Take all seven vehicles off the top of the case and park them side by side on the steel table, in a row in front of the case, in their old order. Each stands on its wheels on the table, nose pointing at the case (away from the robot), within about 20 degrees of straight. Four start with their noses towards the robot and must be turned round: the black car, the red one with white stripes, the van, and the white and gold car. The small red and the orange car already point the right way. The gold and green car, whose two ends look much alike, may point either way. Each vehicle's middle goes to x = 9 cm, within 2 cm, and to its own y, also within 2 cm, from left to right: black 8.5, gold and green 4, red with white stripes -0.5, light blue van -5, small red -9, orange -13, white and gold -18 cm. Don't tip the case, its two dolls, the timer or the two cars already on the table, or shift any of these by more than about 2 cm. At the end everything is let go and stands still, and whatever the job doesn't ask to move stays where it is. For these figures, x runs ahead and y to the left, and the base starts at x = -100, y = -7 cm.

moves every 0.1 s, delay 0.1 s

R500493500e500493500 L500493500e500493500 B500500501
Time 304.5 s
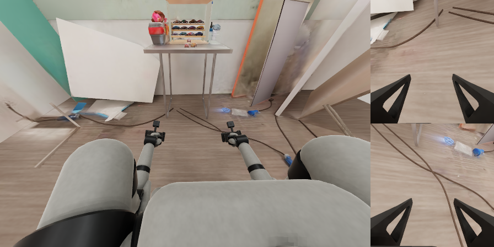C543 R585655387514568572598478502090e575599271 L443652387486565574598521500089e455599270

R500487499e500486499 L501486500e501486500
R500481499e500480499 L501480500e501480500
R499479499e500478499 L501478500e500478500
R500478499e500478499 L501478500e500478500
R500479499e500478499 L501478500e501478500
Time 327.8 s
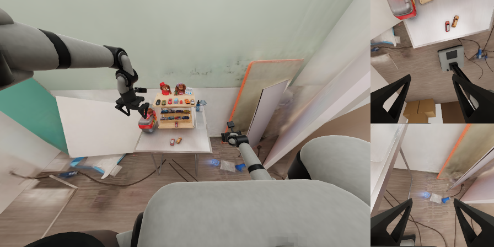C544 R586659384514568572598478501090e575604269 L440585352500600500597500477089e437503282

B519494500
B520494500
B520494500
B520494500
B519494500
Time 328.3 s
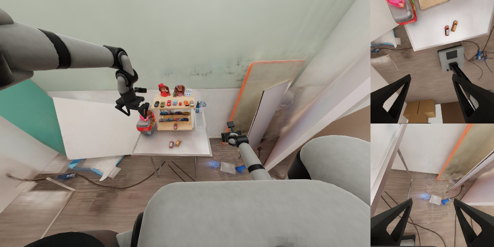C544 R586658382514568572598478501090e575603266 L440583350500600500597500476089e437502280

B519494500
B519494500
B519494500
B519494500
B519494500
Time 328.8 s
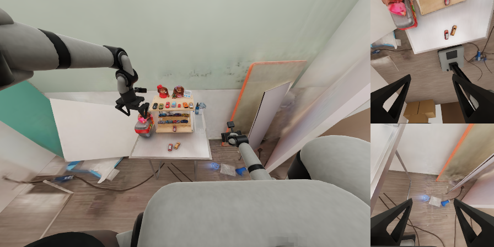C544 R587659383515568572598478501090e575604267 L441585351500600500597500476089e437504282

B519494500
B519494500
B519494500
B519494500
B519494500
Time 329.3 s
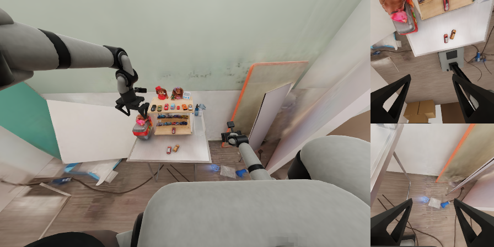C544 R586659381515568572598478501090e574604265 L439584350500600500597500476089e435503280

B519494500
B519494500
B519494500
B519494500
B519494500
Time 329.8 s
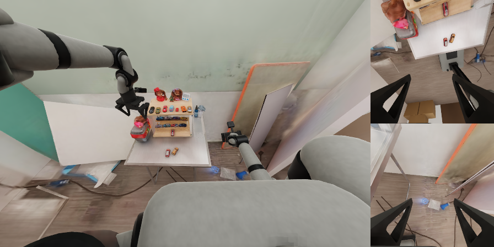C544 R587660382514568572598478501090e576604266 L441585349500600500597500477089e437504280

B520494500
B520494500
B520494500
B519494500
B519494500
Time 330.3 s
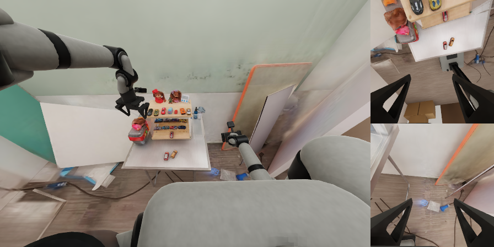C544 R586659381514568572598478502090e576604266 L440585349500600500597500477089e437503279

B519494500
B519494500
B519494500
B519494500
B519494500
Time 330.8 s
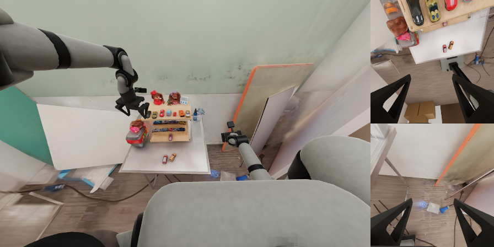C543 R584656383514568572598478501090e573601267 L438581351500600500597500476089e435500281

B519494500
B519494500
B519494500
B519494500
B519494500
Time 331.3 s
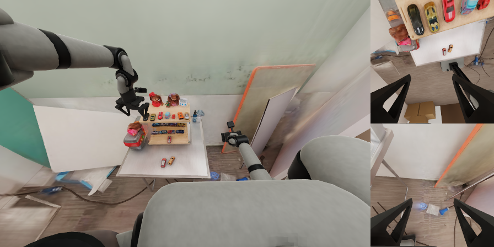C543 R585660381514568572598478501090e574605265 L439585348500600500597500476089e436504279

B519494500
B519494500
B519494500
B519494500
B520494500
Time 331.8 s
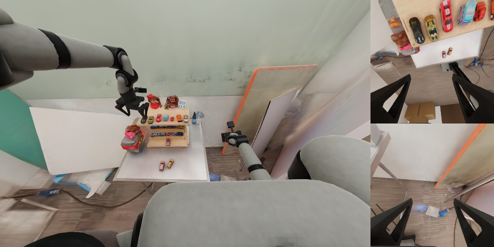C544 R590661379514568572598478502090e580606263 L444586346500600500597500477089e441505276

B520494500
B520494500
B519494500
B519494500
B519494500
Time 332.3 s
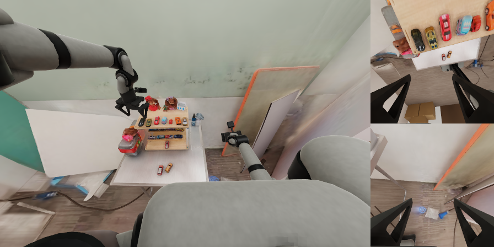C544 R583661383514568572598478502090e573605267 L438586350500600500597500477089e435505280

B519494500
B519494500
B519494500
B519494500
B519494500
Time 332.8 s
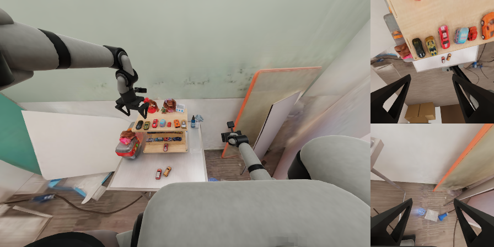C544 R587659382514568572598478501090e576603266 L441584350500600500597500476089e438503281

B519494500
B519494500
B515495500
B510496500
B505498500
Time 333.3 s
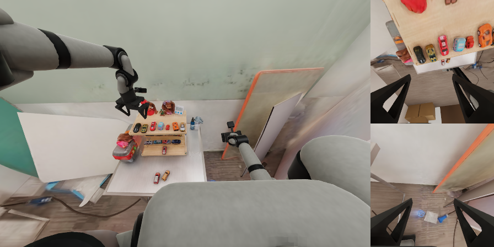C543 R588659384514568572598478502090e577603268 L442584352500600500597500477089e438503282

hold
hold
hold
L495506502500497501460
L490512504500494501460
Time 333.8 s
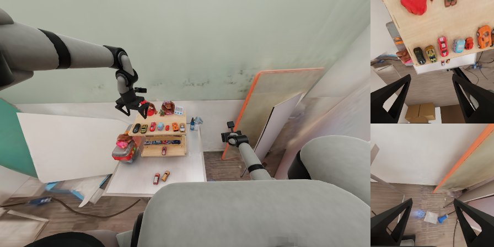C544 R589660384514568572598478502090e579605268 L443585351500600501597500478083e441505282

L479525508500488501470
L473538509499484500490
L476534507498486500500
L484525504498490500500
L496511503500496500500e507504507
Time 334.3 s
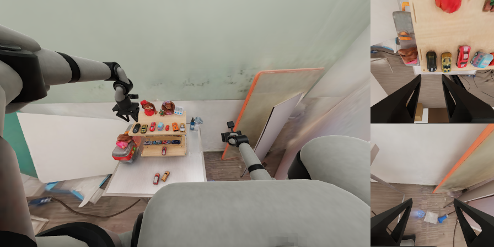C544 R589660384514568572598478502090e579605268 L432597354499600500600501498044e441511286

L500502503e506498503
L503499502
L502497504
L502498502
L502499501
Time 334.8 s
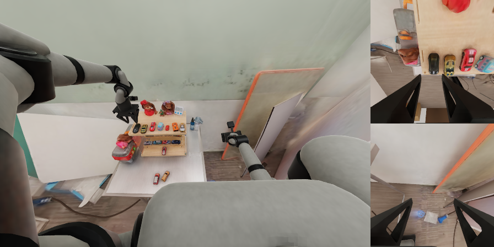C544 R589660384514568572598478502090e579605268 L432599354499600500600501501044e442513288

L501499501
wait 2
L503508500
L504516500
L502522498
L499525495
L498521496
L498516497e505505506
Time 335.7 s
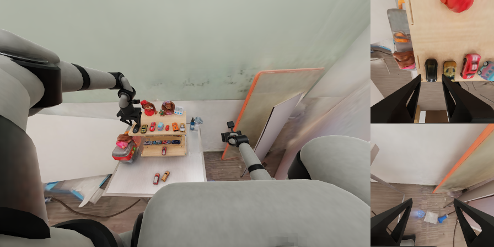C544 R589660384514568572598478502090e579605268 L433606356500600502600500501044e442515289

L498511498e506502505
L499505499
L501499502
hold
L500499500500499500495
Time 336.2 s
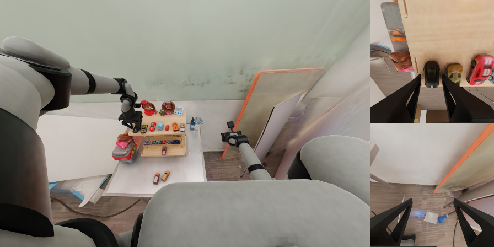C544 R589660384514568572598478502090e579605268 L433611354499600500600501500044e444517291

L500499500500499500495
L499499500500499500490
L498499500500500501490
L499499500500500501490
L499500500500500501490
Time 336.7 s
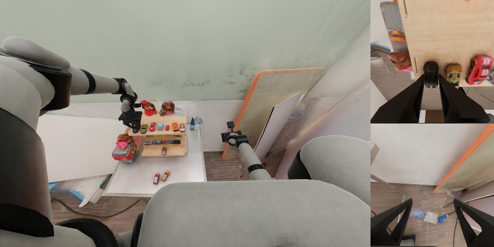C544 R589660384514568572598478502090e579605268 L433611355499600500600501501030e444517291

L500500500500500500490
L500499500500500500490
L500499500500500500495
L500499499499500500495
L500492499499500500495
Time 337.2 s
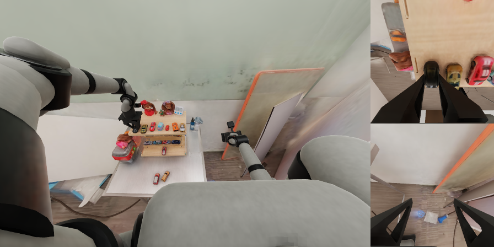C544 R589660384514568572598478502090e579605268 L433611355499600501600501501028e444517291

L500485500500500500505
L500473500
L501464500
L499474500
L499489500
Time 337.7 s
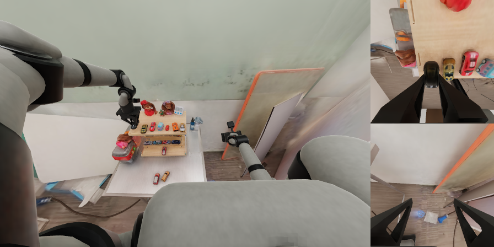C544 R589660384514568572598478502090e579605268 L433601355498600501600502500028e444513290

L500499497
L499501496
L499500496
L499500496
L500500497
hold
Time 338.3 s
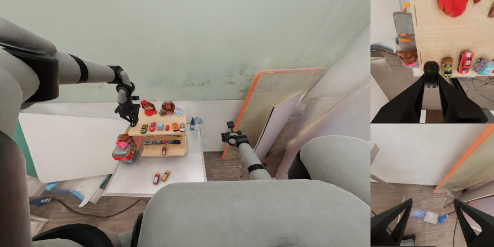C544 R589660384514568572598478502090e579605268 L433599356498600501600502501028e444511288

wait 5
L500499493500506499500
L500499486499512499500
L496499476500521501500
L496495473502528501500
L497497463502537500500
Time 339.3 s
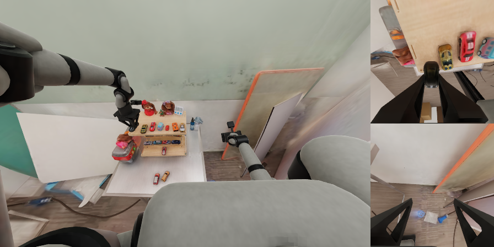C544 R589660384514568572598478502090e579605268 L434602347500600498598500478028e440508282

L496498461503542500500
L497502461502544499500
L498504467502544499500
L499510474502545500500
L501516479502545500500
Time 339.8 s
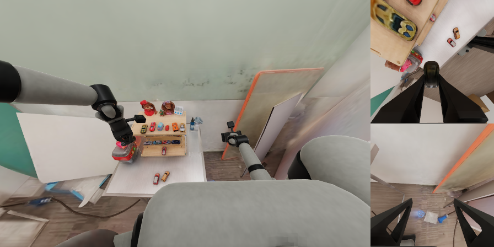C544 R589660384514568572598478502090e579605268 L434606326499600499555499417028e434500263

L501523485501545500500e487509487
L501527489501545500500e486514496
L500535493500544499500
L499541493499544499500
L499543502500544500500
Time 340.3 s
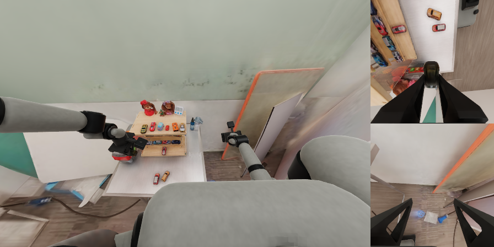C544 R589660384514568572598478502090e579605268 L434620319499600500479500402028e430504260

L505543505500546499500e499529534
L506546507500546500500e500535534
L506547508500545499500
L507549510499545499500
L513548516499546498500
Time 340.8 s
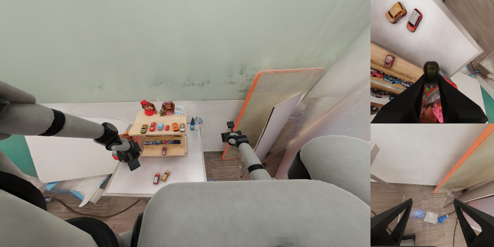C544 R589660384514568572598478502090e579605268 L432643322497600502415499447028e431519277

L514549519499540498500
L514552517499534498500e520552528
L510542508499519498500e511542515
L506532497498506498500
L500521495
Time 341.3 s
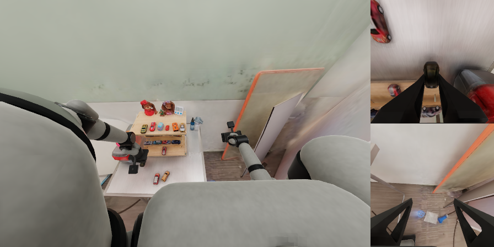C544 R589660384514568572598478502090e579605268 L435665329499600502400499498028e439540291

L498514502
L502511503
L503510505
L503506503
L504502503
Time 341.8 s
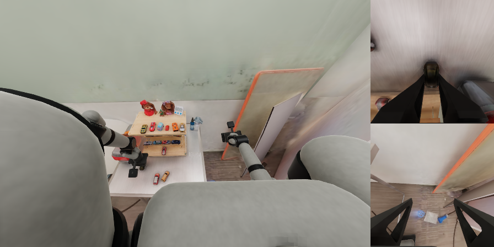C544 R589660384514568572598478502090e579605268 L432672328498600501400498498028e441547292

L505499504
L504498505
L504498504
L504498504
L503498503
L502498502
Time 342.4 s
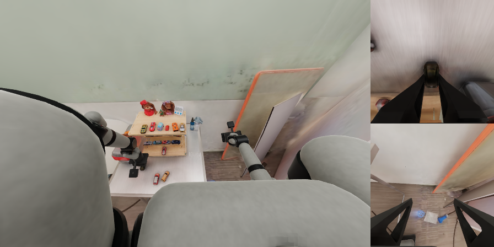C544 R589660384514568572598478502090e579605268 L433673328499600501400499498028e441548292

L501498501
hold
L500499500500500500514
L500499500500500500511
L500499500500500500507
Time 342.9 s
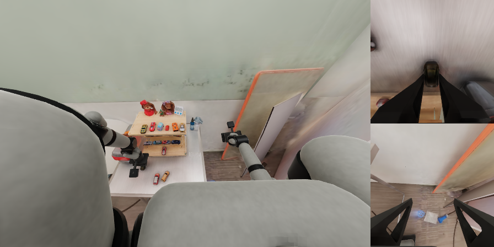C544 R589660384514568572598478502090e579605268 L433673328499600501400500498035e441548292

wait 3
L498498500
L495497500
L494491500
L492486500
L492475500
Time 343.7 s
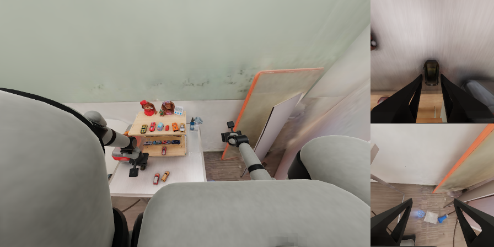C544 R589660384514568572598478502090e579605268 L433671329500600502400500499039e441546292

L491469497
L492458492499499501508
L492452488500498502508
L493443482500497502505
L493437479500497502500e479446462
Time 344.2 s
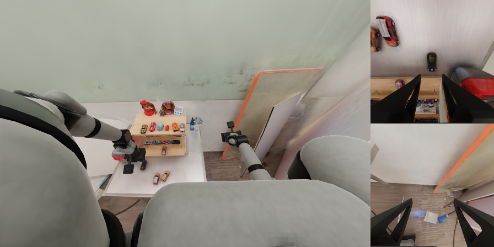C544 R589660384514568572598478502090e579605268 L433654326501600502400501499046e436530286

L496432483500497501500e482449458
L498431489500497501500
L503431496500497502500
L508432499500497502500
L511437513500497501500
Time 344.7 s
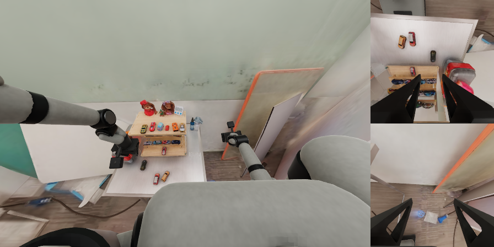C544 R589660384514568572598478502090e579605268 L436622320501600501400501496046e432508270

L512441525500497501500e506482492
L513457544500497501500e512494517
L515472553
L512489554498499501500
L514497550497499501500
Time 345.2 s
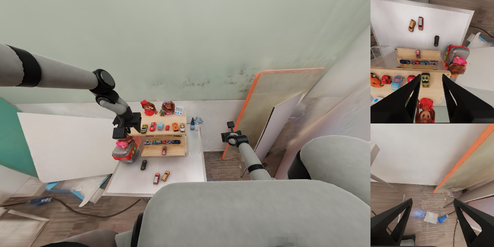C544 R589660384514568572598478502090e579605268 L441599340500600503400500490046e437503273

L509503536497499501500
L507504523
L503504507
L500502501
L500501497
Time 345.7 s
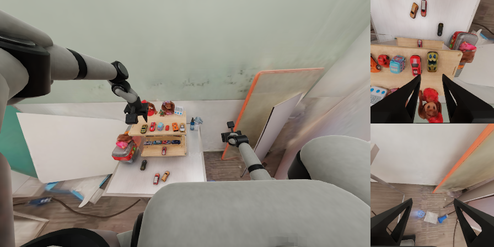C544 R589660384514568572598478502090e579605268 L444598355499600501401499489046e445509287

L499501496
L500500496
L499500497
L500500498
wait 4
L499507497500502500500
L498516494500503500500
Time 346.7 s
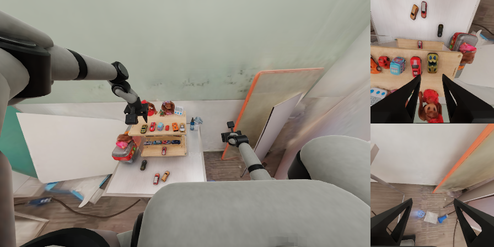C544 R589660384514568572598478502090e579605268 L444599354499600500401499490046e445509287

L499522495
L497522498
L497518500
L499514501
L500508501
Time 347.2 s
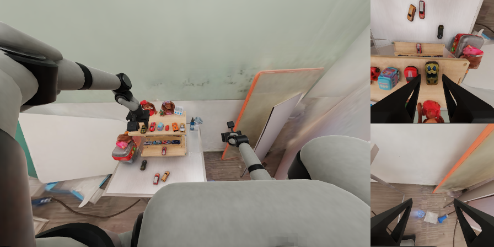C544 R589660384514568572598478502090e579605268 L444608352500600499400500492046e443513288

L500505502
L500502502
L500501502
L500499502501500500495
L500499502501500500495
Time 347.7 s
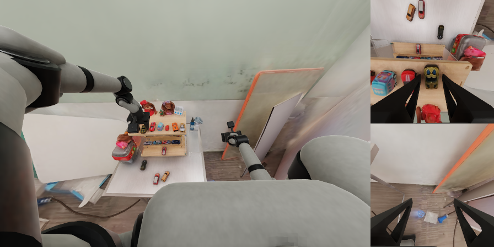C544 R589660384514568572598478502090e579605268 L444610352500600499400500492045e443514289

L500499502501500500490
L500499502501500500490
L500499502500500500490
L499499501500500500490
L500499500500500500490
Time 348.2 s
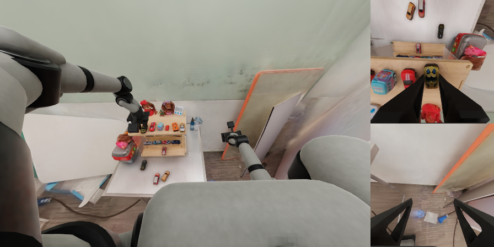C544 R589660384514568572598478502090e579605268 L444610353500600500400500492030e443514289

L501499500500500500490
L500499500500500500495
L500499500500500500495
L500492500500500500495
L500485500500500500505
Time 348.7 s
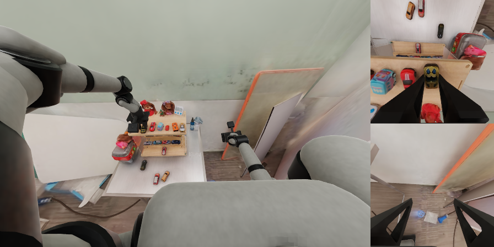C544 R589660384514568572598478502090e579605268 L444610353500600500400500492029e443514289

L500473500
L500464501
L497474501
L497489501
L498498499
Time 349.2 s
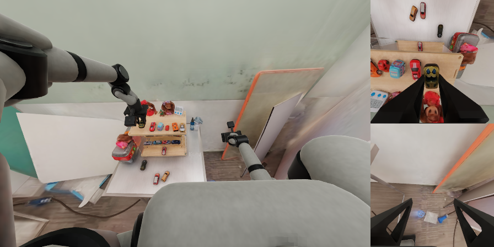C544 R589660384514568572598478502090e579605268 L444600353500600501400500492029e444509287

L498499498
L498499499
L498499499
L498499499
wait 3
L500499492
L500499484
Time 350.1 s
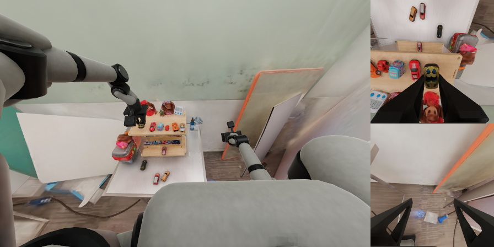C544 R589660384514568572598478502090e579605268 L444600352500600500400500492029e443508285

L499500470
L498498463502501501500
L498504451
L498510446
L498528452502501499500
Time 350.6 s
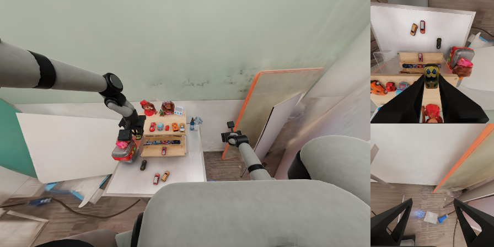C544 R589660384514568572598478502090e579605268 L445604333499600499400499494029e437504274

L498542463
L500555481
L504563488499502499500
L503566501
L506566506
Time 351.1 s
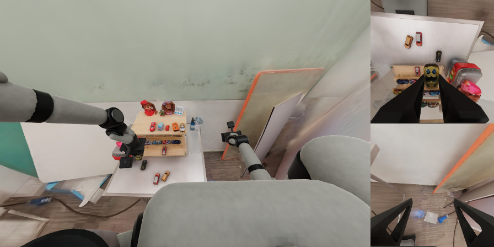C544 R589660384514568572598478502090e579605268 L444628320499600501400499495029e432511272

L508565514500502499500
L510563521501503498500e512553534
L510558519501503498500
L509554512
L507540504
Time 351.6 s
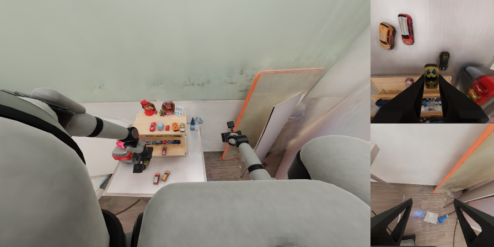C544 R589660384514568572598478502090e579605268 L444658328498600502400498497029e435533287

L507527503
L505517503
L503513505
L504512504
L504512503
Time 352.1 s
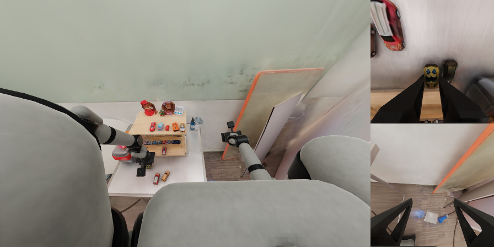C544 R589660384514568572598478502090e579605268 L444670328498600501400498498029e439544291

L505507503
L505501504
L505499505
L505499504
L505499504
L505499504
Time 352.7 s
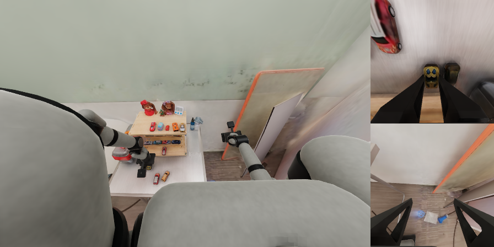C544 R589660384514568572598478502090e579605268 L444673328498600501400498498029e440547292

L504499503
L502499502
hold
hold
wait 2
L500499500500500500514
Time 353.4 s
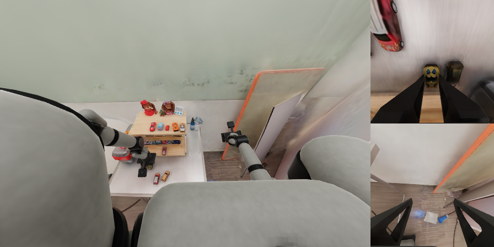C544 R589660384514568572598478502090e579605268 L445673329499600502400499498029e440547292

L500499500500500500511
L500499500500500500507
hold
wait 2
L497498500
L495497500
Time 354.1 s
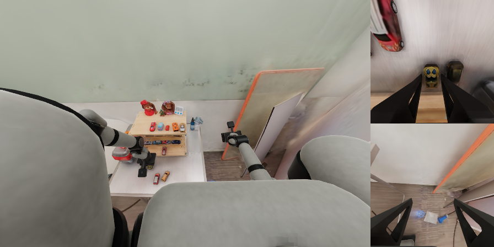C544 R589660384514568572598478502090e579605268 L445673329500600502400500499040e440547292

L493491500
L492486499
L492475499
L493468498
L494458493499488501506
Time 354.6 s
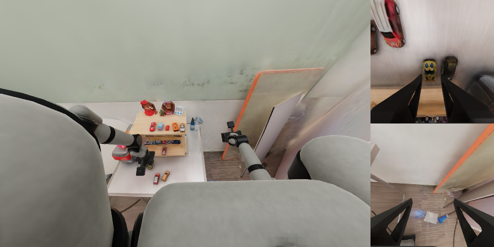C544 R589660384514568572598478502090e579605268 L444667329501600502400501499040e438541290

L493451489499476502506
L491448482499464501500
L488449481500457502500
L487450482499454502500
L488451486499454501500
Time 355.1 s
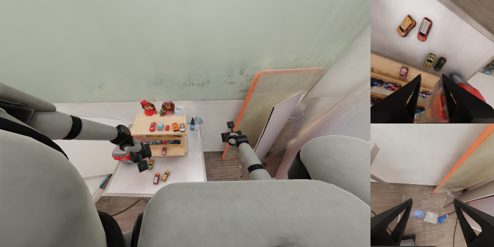C544 R589660384514568572598478502090e579605268 L444644323500600502414501448045e429523276

L488451492500455501500e492466459
L488451492499455500500e495470461
L489452495499455500500
L490453498499454500500
L491457503500455500500
